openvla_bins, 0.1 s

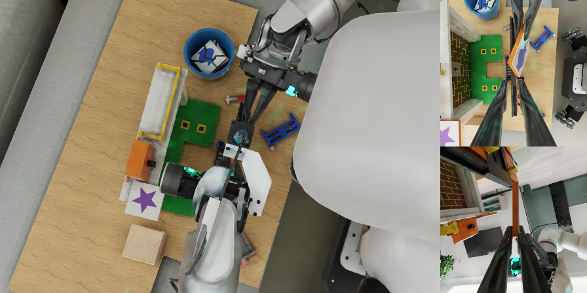R 45 -37 762, -35 88 32, 83 45 -33, 6. L 16 21 719, 11 -39 92, 97 26 0, 13. Camera 955, 0 -18 -98

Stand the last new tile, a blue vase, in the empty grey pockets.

131 127 131 123 140 135 0 129 128 132 133 127 122 79
